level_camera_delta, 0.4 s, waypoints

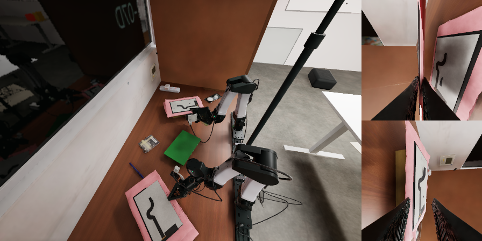R 78 727 777, -59 27 76, -8 -96 27, 40. L -46 721 190, -82 28 -49, 21 96 21, 6. Camera 835, 0 73 69, 100 0 0

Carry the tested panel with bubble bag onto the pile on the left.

R501503500500502500501 L515539490497496492494
